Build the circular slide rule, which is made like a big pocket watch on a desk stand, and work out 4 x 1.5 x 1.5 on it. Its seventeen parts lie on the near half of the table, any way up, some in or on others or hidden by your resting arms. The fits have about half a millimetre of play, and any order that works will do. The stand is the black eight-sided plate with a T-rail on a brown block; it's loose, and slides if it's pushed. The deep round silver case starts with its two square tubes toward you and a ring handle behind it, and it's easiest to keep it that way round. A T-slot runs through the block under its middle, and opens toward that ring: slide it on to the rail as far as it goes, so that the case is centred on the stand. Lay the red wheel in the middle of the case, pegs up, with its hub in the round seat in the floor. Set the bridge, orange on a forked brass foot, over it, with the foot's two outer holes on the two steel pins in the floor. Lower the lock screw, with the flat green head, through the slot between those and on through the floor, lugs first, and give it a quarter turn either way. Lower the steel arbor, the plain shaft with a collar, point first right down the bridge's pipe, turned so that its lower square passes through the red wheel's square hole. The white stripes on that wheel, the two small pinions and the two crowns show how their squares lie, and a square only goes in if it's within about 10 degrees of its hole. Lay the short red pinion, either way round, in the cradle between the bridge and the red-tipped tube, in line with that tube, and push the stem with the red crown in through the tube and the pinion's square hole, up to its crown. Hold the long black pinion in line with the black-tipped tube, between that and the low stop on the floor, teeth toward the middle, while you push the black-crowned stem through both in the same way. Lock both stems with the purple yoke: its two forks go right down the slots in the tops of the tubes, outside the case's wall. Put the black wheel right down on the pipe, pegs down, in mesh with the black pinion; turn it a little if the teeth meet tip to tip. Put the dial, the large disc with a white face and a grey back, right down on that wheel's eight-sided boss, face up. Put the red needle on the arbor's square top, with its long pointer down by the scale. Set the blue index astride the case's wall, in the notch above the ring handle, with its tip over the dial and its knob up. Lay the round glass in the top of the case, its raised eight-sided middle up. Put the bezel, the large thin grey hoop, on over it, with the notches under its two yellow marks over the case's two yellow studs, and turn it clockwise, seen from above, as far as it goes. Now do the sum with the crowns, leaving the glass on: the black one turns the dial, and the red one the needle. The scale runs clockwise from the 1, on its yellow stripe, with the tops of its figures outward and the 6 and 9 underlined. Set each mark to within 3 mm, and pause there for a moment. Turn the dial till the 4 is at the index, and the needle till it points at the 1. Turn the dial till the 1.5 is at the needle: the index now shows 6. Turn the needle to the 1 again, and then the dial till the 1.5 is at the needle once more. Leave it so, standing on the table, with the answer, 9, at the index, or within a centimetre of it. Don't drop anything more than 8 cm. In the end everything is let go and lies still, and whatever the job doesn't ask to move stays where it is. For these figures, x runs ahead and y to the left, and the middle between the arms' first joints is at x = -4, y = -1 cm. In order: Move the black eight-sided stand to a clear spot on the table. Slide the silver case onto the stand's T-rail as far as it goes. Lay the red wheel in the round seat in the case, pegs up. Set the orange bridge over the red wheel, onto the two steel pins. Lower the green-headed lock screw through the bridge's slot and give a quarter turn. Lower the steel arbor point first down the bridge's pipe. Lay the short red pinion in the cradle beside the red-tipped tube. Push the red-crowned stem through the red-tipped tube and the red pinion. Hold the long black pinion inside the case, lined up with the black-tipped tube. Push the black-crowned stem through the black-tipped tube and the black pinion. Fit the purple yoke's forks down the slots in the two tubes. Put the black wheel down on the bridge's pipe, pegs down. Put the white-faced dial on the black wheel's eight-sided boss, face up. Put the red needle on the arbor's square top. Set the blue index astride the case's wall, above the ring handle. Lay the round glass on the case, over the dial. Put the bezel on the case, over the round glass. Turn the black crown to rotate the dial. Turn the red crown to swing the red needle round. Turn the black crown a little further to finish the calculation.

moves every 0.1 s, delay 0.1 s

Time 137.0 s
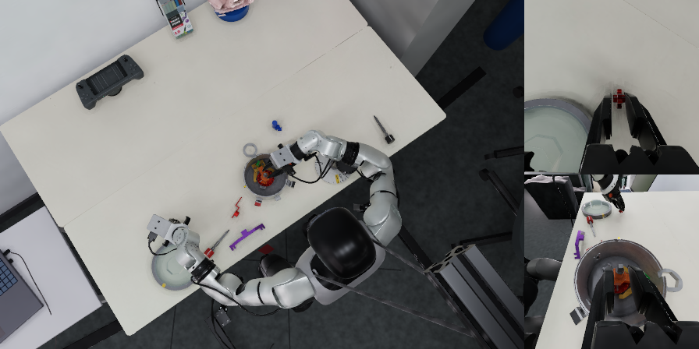C579 R499833317426551456448499586018e574811320 L429853284456581539546483587016e473814236

L520484530513506493490
L519484528513506493490
L521483528513506493490
L524482530514507492490
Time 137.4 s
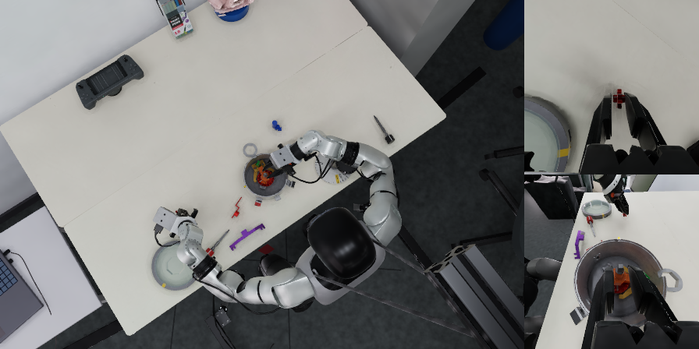C579 R499833317426551456448499586018e574811320 L436851292467580550549469582016e474816238

L521483528513506493490
L521482526514506493490
L524481528515506491490
L521481525514506493490
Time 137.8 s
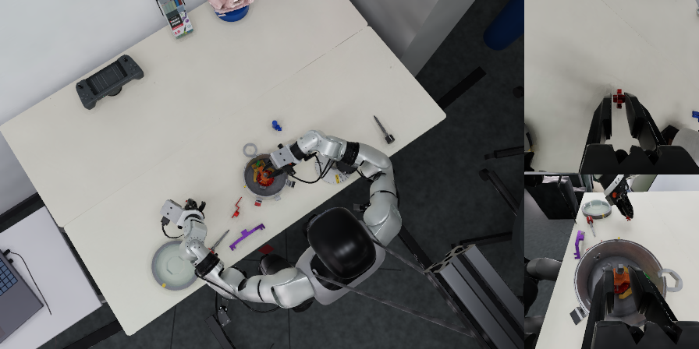C579 R499833317426551456448499586018e574811320 L445849301480575563550453572016e476818240

L522480524514506492490
L525477527516507492490e508509514
L521480523514506493490e509509515
L519477521514505493490
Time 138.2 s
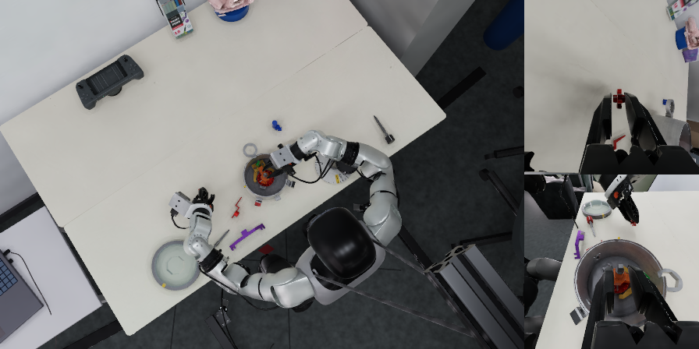C579 R499833317426551456448499586018e574811320 L455845309495567574549437560016e478820243

L520475520515505493490
L520477520513505493490
L522475520514505493490
L525473521516506491490
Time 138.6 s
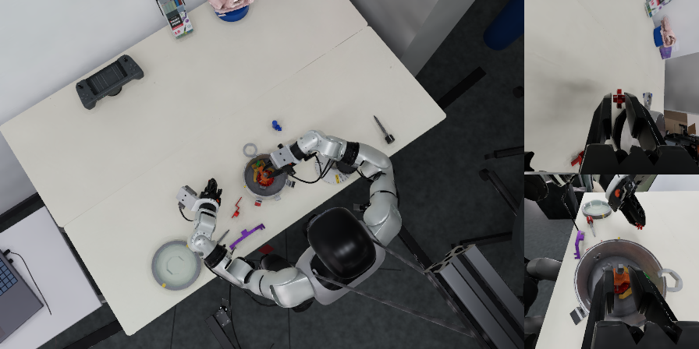C579 R499833317426551456448499586018e574811320 L461841314504558582545426550016e481823247

L521477517514505493490e510506514
L520474516515505492490e511505515
L523472517516506491490
R505496503 L526468517518507490490
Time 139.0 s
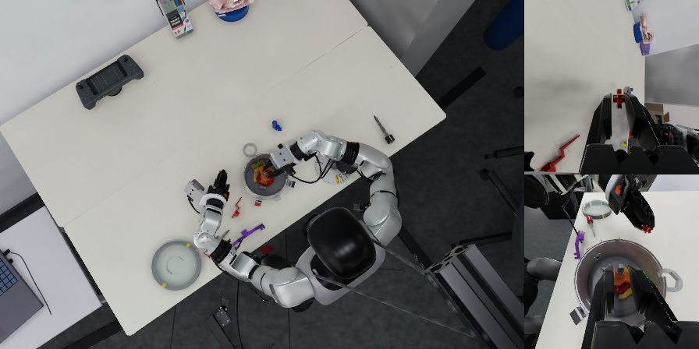C579 R499833317426551456448499586018e575811320 L470836320516543589538414535016e485825250

R511492506 L529465517520507488490
R514478510504501501523 L529463515521507488490
R514465511507501502523 L528463513521507488490
R510458509509500502513 L522467509519506490490
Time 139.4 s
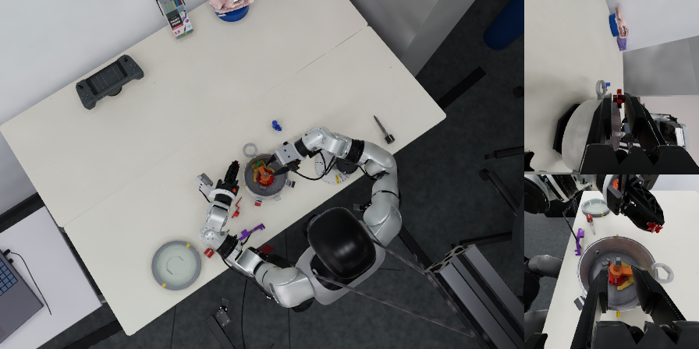C579 R503828321426553460450495586039e577807321 L480827325528520594525404513016e489827254

R506456509510500502500 L519470507517505491490e513503512
R504457508511500502500 L517473506515504491490e513502512
R505459509511501502500 L517474504515505492490
R506459508511501502500 L514473502515504492490
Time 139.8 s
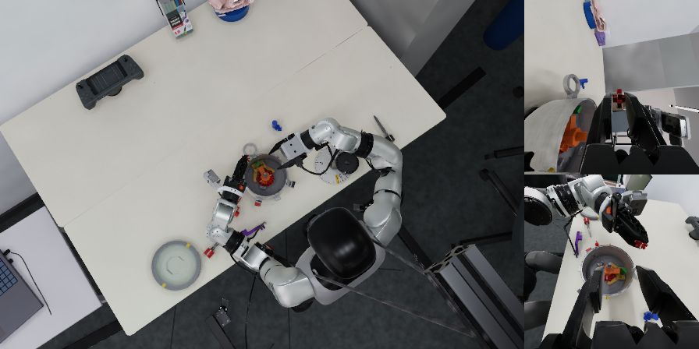C579 R505814324425557467449482584041e579799323 L486819326534501594513401496016e494829256

R506463508510501502500 L515475502514504493490
R505467508508502502500 L516474501516504491490
R504470507507502501500 L517472499519505490490
R501477506507502501500 L517474497520505488490
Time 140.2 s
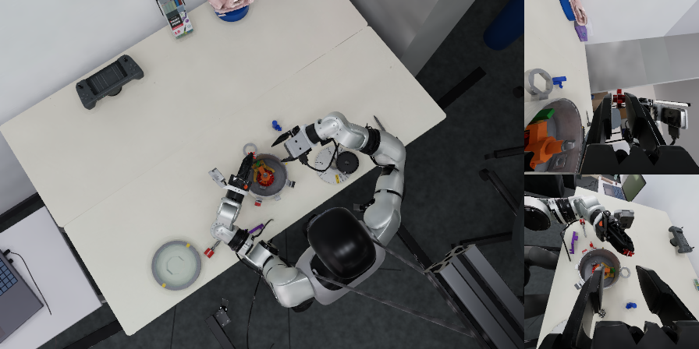C579 R507802326424559473450472582041e579793324 L491813327536480591500402479016e497830258

R497484505506502501500 L515477495519505488490
R495495504503502500500 L511483495515504491490
R494500502 L509487497511504494490
R493504502 L507490498509503496490
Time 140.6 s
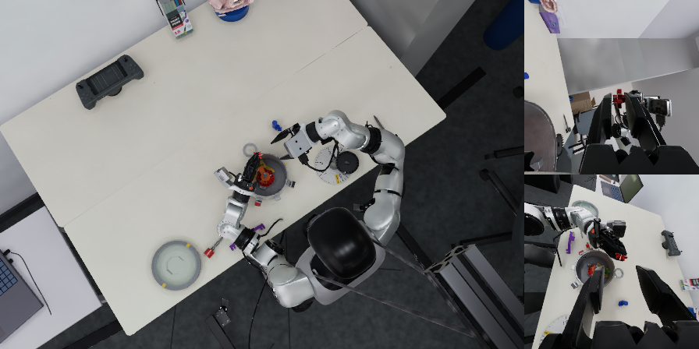C579 R505798326423560476450468580041e578790325 L494808325536460585487408462016e501831258

R493503503 L507491498508503496490
R493503502 L508491498507503497490
R495502502 L508491498506503498490
R497500503 L506493499505502499490
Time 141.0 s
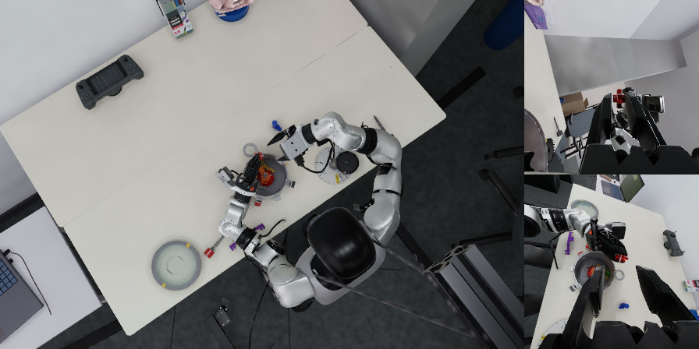C579 R503800325423560476450468580041e576791325 L495806324535453581482412456016e501831258

R499499503 L505494500503501500490
R499499503 L505495501
R499499503 L504494501
R499499503 L504493500503501501490
